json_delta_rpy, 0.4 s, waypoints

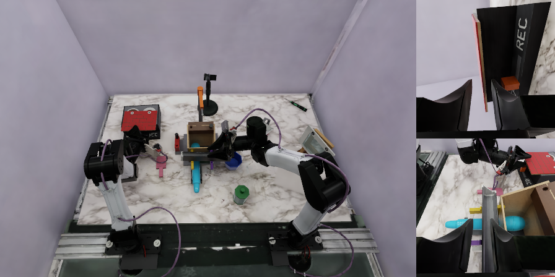R 306 14 175, -3 99 -13, 100 3 1, 26. L 479 350 75, 96 -23 -15, -14 4 -99, 29. Camera -158 45 954, 56 -2 -83, -2 -100 2

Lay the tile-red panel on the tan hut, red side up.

{"right": {"position": {"x": -0.1, "y": 0.1, "z": -0.2}, "rotation": {"roll": 0.0, "pitch": -0.1, "yaw": 0.0}, "grip": 0.31}, "left": {"position": {"x": 10.8, "y": -1.8, "z": -2.8}, "rotation": {"roll": -0.2, "pitch": 0.5, "yaw": 0.2}, "grip": 0.34}}
